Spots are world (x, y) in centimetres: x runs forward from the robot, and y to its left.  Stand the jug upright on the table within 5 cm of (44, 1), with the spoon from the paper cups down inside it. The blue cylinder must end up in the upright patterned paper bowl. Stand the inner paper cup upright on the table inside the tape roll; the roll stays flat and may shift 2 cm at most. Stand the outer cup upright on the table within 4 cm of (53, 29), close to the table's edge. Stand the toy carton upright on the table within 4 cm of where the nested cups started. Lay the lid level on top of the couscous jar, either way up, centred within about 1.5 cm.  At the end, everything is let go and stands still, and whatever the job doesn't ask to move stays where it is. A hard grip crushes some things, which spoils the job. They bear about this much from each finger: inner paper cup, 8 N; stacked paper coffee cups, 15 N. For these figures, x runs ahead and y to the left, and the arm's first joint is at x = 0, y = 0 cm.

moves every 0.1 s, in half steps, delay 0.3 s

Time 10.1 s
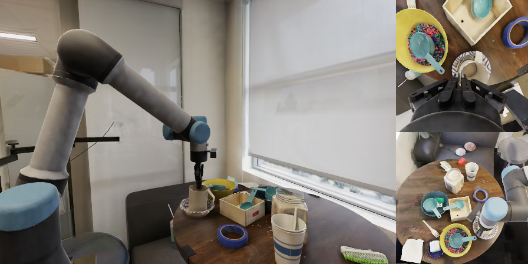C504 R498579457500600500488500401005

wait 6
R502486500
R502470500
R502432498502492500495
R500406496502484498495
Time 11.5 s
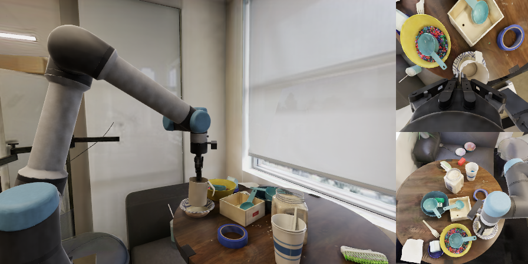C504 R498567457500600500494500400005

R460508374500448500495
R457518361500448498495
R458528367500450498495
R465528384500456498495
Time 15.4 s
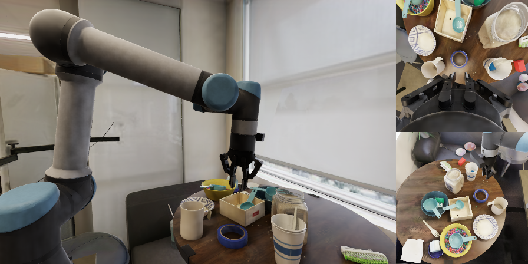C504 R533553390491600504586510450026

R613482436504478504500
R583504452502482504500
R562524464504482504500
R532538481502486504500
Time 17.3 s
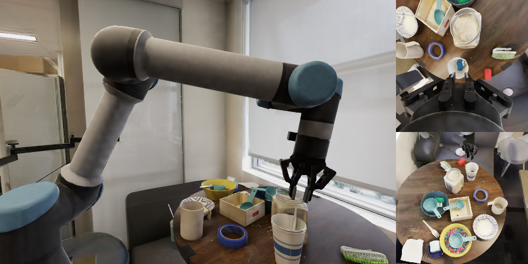C504 R564556374484599504595517475026

R504548524
R495540510
R493536507
R493522505
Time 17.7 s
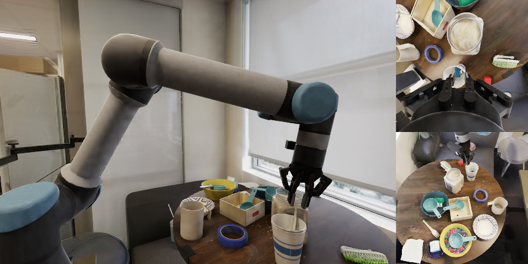C504 R566564380484599504596517479026

R498512504
R498504504500500500474
R498504504500500500474
R498502504500500500476
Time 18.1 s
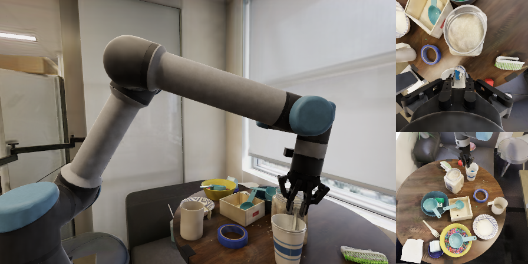C504 R566569380484599504596516479026

R500500504500500500491
hold
hold
hold
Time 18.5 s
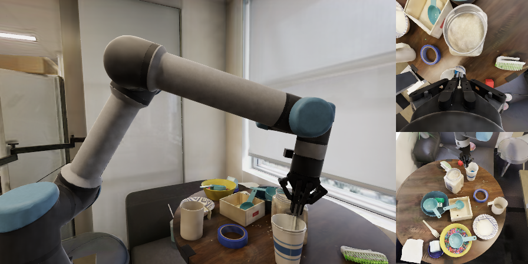C504 R565569381484599504596516479004

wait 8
R502486500
R504472498
R504432498
R504402496
R504364498
R502350498
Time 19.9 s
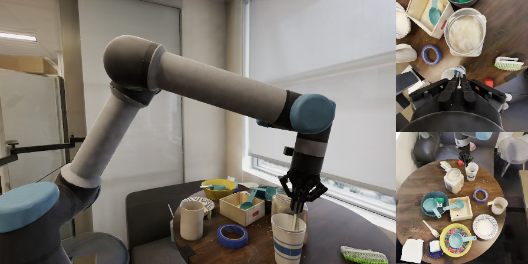C504 R566567381484599504596517479004

R492356501500502498497
R482374504503504494497
R454412518505504492497
R431436528505504492497
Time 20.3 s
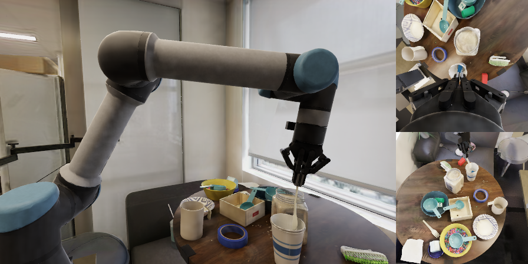C504 R566545381484599504596517479004

R396470542503506494497
R377486551503506492497
R360500559505506492497
R360500559505506490497
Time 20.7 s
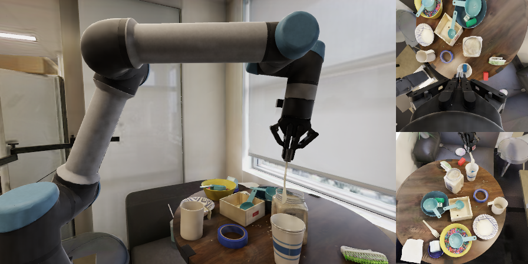C504 R558530385487599506596514477004

R358502561505506492497
R356502561503506492497
R356504561505506492497
R356504561505506492497
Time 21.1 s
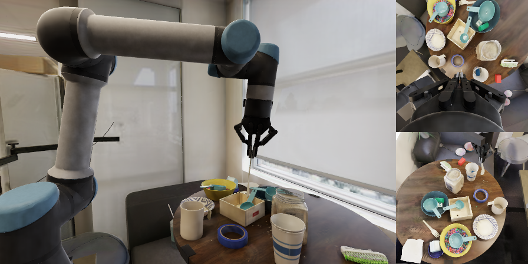C504 R534530395492599509596510474004

R368504556505506492497
R379504551503504492497
R410520538503504494497
R431536528503504494497
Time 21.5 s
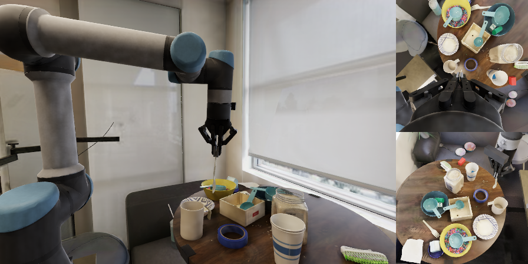C504 R505531407497599513595507470004

R467544513
R481538506
R496522502
R496510500
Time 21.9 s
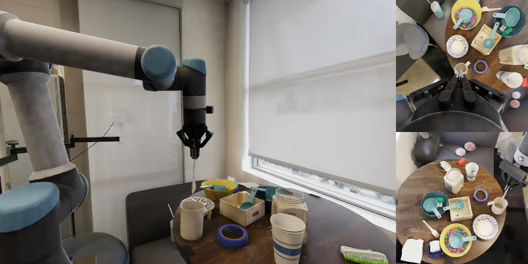C504 R493536413501599514595504468004

hold
hold
hold
hold
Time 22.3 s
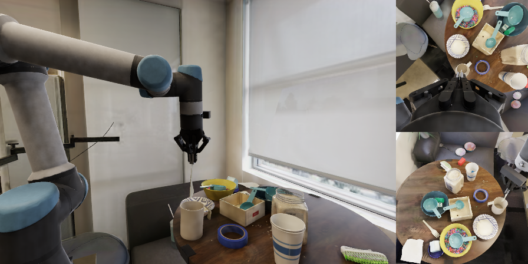C504 R492539413501599514595503468004

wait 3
R502514502
R503526506
R503560506
R503584506
R502606502
R502608502
R500594502
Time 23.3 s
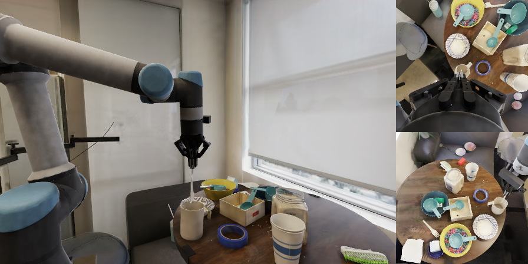C504 R492546414501599514595503468004

R500578502
R500550502
R500536500
R502516500
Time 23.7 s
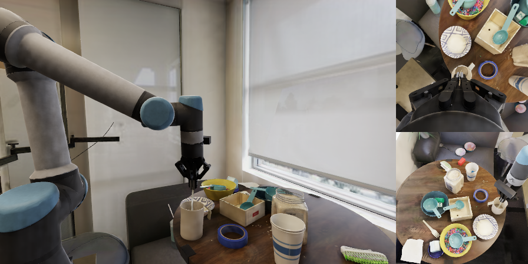C504 R492563414501599514595503468004

R500510500
hold
hold
hold
